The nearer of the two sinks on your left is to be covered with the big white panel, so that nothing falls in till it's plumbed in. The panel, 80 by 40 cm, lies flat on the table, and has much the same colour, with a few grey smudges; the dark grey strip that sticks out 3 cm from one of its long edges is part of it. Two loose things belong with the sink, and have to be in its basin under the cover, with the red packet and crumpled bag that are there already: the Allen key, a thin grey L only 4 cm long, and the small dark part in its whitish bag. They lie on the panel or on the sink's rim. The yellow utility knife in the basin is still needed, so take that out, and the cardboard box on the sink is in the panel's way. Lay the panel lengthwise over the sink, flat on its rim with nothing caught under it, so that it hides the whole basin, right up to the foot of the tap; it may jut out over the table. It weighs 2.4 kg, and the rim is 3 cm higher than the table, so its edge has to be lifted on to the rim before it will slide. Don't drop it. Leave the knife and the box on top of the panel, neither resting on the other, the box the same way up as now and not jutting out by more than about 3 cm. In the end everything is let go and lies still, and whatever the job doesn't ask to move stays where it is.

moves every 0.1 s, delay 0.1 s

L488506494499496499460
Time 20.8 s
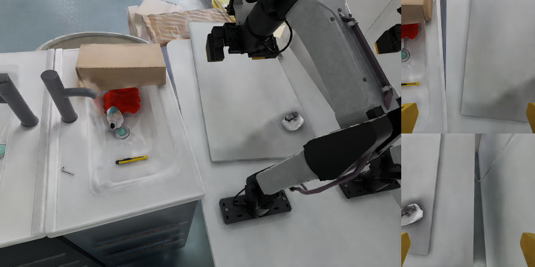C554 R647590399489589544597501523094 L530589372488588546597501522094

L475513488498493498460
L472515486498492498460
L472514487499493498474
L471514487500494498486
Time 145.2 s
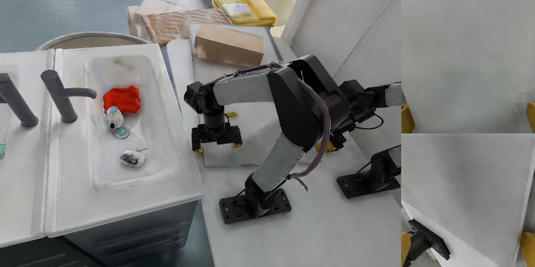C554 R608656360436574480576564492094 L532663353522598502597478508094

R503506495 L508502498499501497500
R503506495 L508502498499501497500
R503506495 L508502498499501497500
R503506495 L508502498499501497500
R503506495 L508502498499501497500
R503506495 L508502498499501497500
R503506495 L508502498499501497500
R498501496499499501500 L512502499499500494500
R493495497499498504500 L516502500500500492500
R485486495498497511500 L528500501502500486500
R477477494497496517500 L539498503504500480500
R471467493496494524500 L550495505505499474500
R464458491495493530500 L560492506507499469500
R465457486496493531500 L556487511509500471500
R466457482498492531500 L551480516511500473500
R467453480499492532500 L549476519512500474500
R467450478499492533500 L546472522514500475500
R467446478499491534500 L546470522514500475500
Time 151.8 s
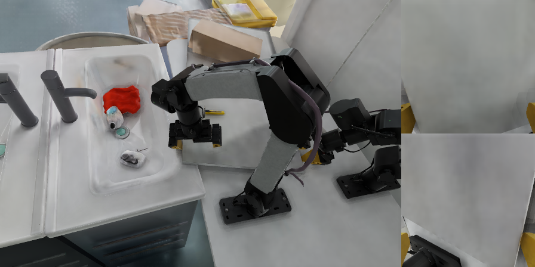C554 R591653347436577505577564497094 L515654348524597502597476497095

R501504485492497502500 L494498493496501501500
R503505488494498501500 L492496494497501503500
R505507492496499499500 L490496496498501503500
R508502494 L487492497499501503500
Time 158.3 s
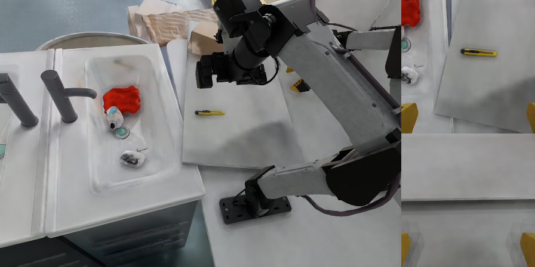C554 R609658439435576504503497600094 L525600362488588545597502523094

R497513491494500501500
R497513491494500501500
R497513491494500501500
R497512491494500502500
R497512491495500502500
R497510492495500501500
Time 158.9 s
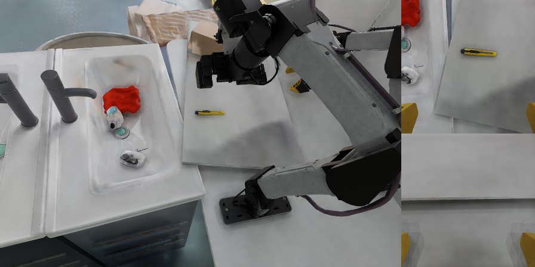C554 R609659438435576503503498600094 L525600362488588545597502522094

R497508492496500501500
R497507493496500501500
R497507493496500501500
R497507494496500501500
R497507494496500501500
R497507494496500501500
R497507494497500501500
R497506494497500501500
R497506494497500501500
R497505494497500501500
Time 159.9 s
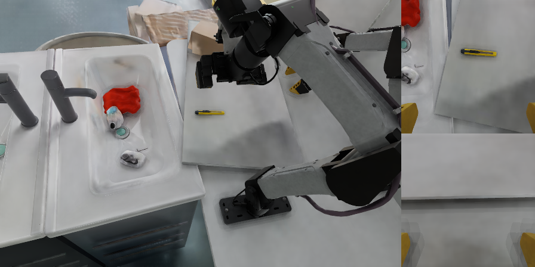C554 R609660438435576503503499600094 L525600362488588545597502522094

R497505494497500501500
R497505494497500501500
R497505494497500501500
R497505494497500501500
R498505495
R498503497
R499502499
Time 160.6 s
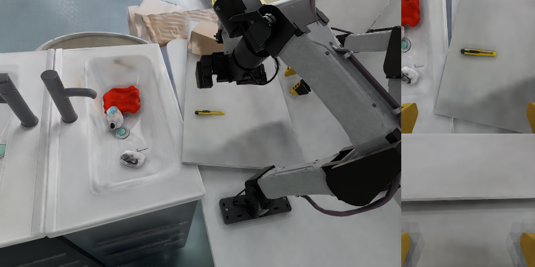C554 R609661437434575501503501600094 L525600362488588545597502522094

hold
hold
R494507506500499501500
R488513512500497502500
R477510518501497504500
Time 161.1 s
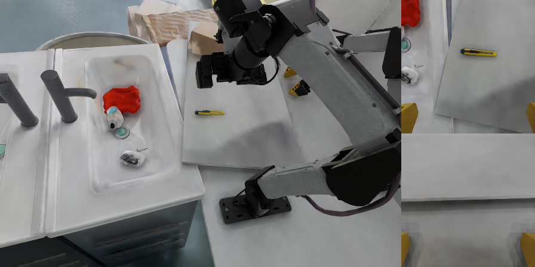C554 R608663437434575500502503600094 L525600362488588545597502522094

R470504520501498504500
R470501508500497504500
R472500500499496504500
R472498494499494505500
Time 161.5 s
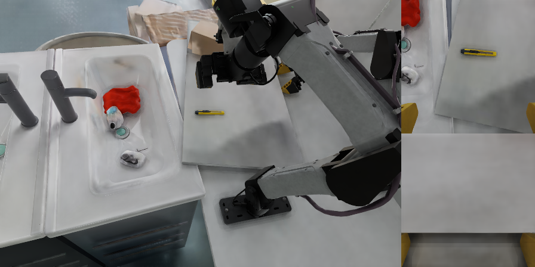C554 R601664441430571498499502600094 L525600362488588545597502522094

R464497490499492507500
R459497489499491508500
R456497487499491508500
R453497487499490508500
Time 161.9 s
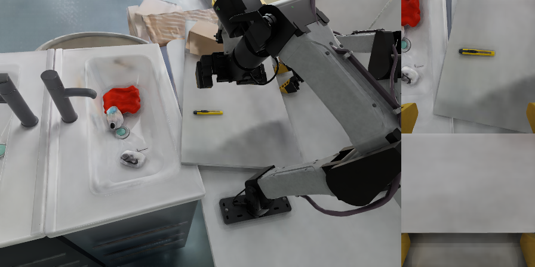C554 R598664441429570497498501600094 L525600362488588545597502522094

R453497486499490508500
R453497486498490508500
R454497486498490508500
R455497486498490508500
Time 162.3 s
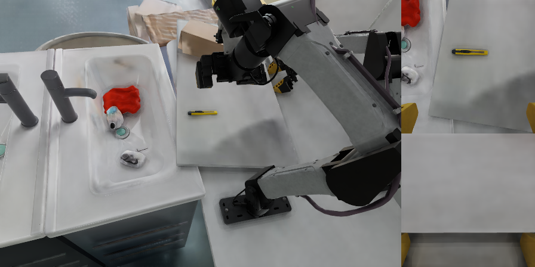C554 R591664441427569495494501600094 L525600362488588545597502522094

R456497485498489508500
R456497485498489508500
R456496484498489508500
R455496483499489508500
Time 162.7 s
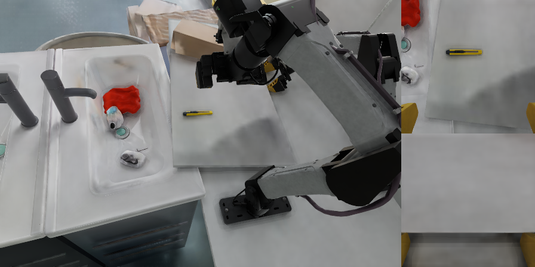C554 R584664441426566492490501599094 L525600362488588545597502522094

R455497482498489508500
R454497481498489508500
R454497479498489508500
R455496477498489508500
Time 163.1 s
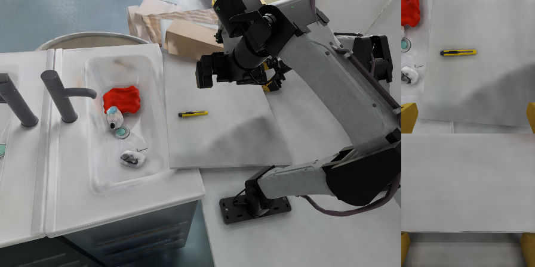C554 R579664442424565489486501599094 L525600362488588545597502522094

R455497477497489508500
R455497476497489508500
R455496476497489508500
R456497475497489507500
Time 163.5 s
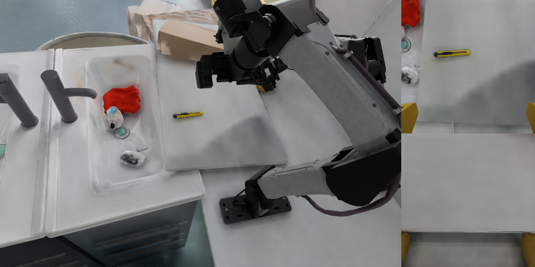C554 R572664440423562486482501598094 L525600362488588545597502522094

R457497475497489507500
R458497474497489507500
R458497473497489507500
R458497473497489507500
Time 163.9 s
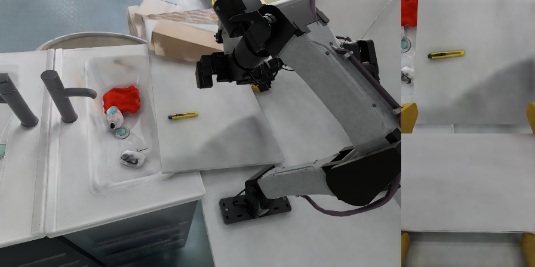C554 R566664439422560482479501598094 L525600362488588545597502522094

R458497473497489507500
R458497472497489507500
R458498471497489507500
R459498470497489507500
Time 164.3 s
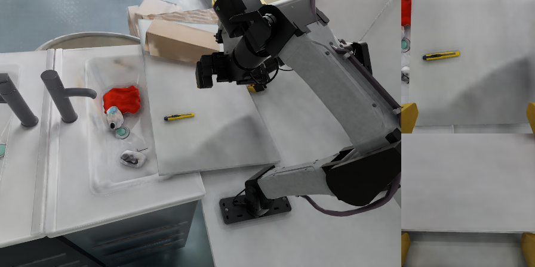C554 R562664438421558480476501597094 L525600362488588545597502522094

R459498470497489507500
R459498469497489507500
R459498469497489507500
R460498468497489506500
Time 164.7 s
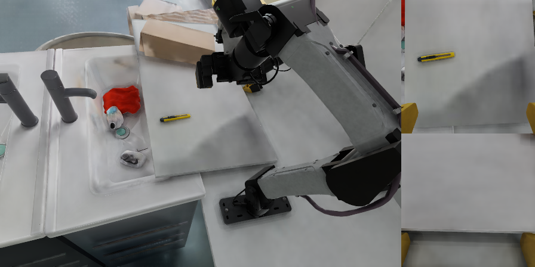C554 R558664437421557478473501596094 L525600362488588545597502522094

R460498467497488505500
R460498467497488505500
R460498468498488505500
R460498467499489505500
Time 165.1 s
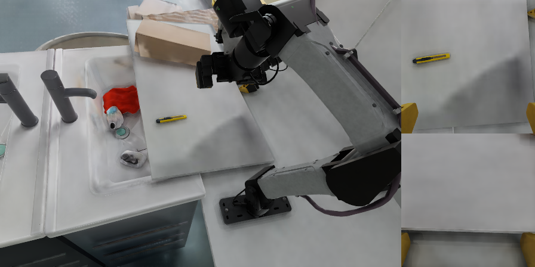C554 R553664436421555474470502595094 L525600362488588545597502522094

R460498466499489505500
R461499465498489504500
R461498465498490504500
R461498465498490505500
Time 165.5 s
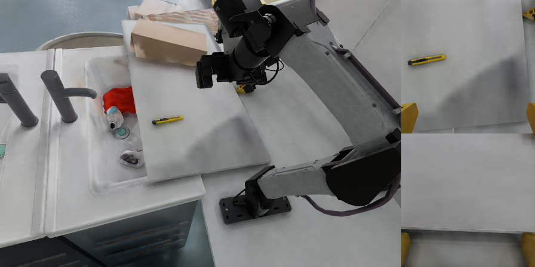C554 R549664434421555472468502595094 L525600362488588545597502522094

R461498464498491504500
R461498464498491504500
R461498463498491504500
R462498462497490505500
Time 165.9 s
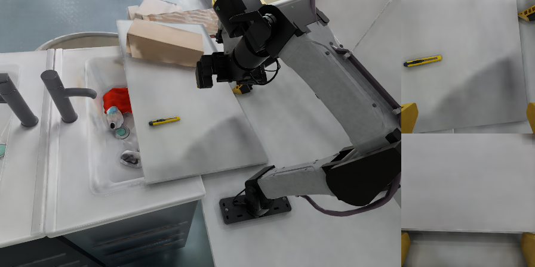C554 R546664433422556472468502595094 L525600362488588545597502522094

R463498462497490505500
R466498464497490505500
R468498465497490505500
R479498475499493502500
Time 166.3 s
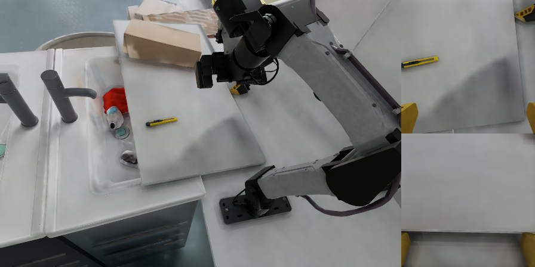C554 R543664432422555472468502595094 L525600362488588545597502522094

R487498483500495500500
R493498489500497498500
R493498489501497499500
R496498496502498498500
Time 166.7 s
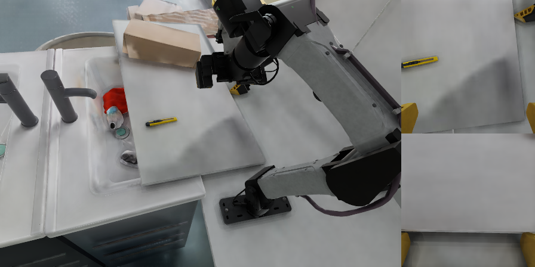C554 R543663431422556472468503595094 L525600362488588545597502522094

R500499499502499497500
R502499504504500497500
R504500508505501498500
R506500510505501497500
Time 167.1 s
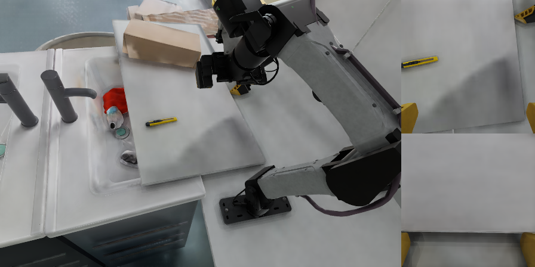C554 R544663430423557470467506594094 L525600362488588545597502522094

R508500512505502497500
R509500515506503497500
R510500515506503497500
R510500514505503496500
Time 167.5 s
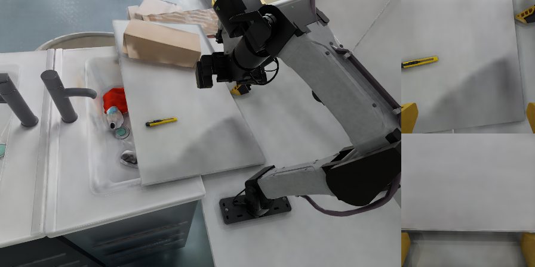C554 R544663430424558470467505594094 L525600362488588545597502522094

R509500513505503496500
R508500513505503497500
R508500513505503497500
R509500512505503497500
R509500512505502497500
R510500511504503496500
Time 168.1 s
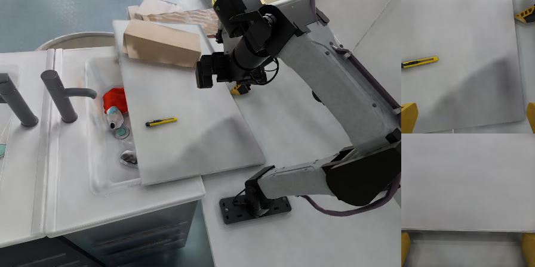C554 R544663431424558471467504594094 L525600362488588545597502522094

R509499512504503496500
R509499512504503496500
R509499512505503496500
R509499513505503497500
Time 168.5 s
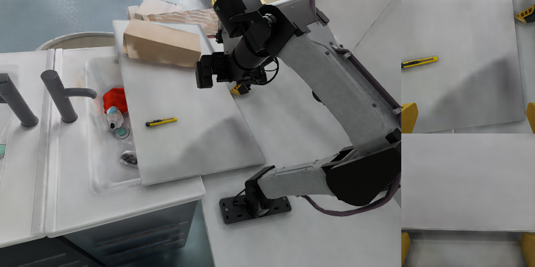C554 R544663431424558471467504594094 L525600362488588545597502522094

R509500512504503496500
R509500511504503496500
R509499512504503497500
R506502507503504498500 L494512493498496498460
R504504503503505500500 L487524487496491497460
R506503501501505498500 L489524487495492496460
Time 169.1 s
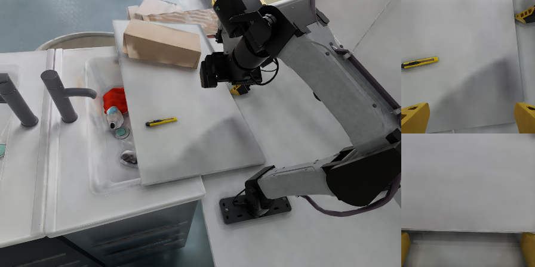C554 R544664431422556473468501595094 L525601362487588545597502524064

R509508502499505495500 L488529484494490495460
R511513504499504493500 L484533481493487495460
R511517504498505492500 L483538478492486494477
R512521504498505491500 L482539477491485494495
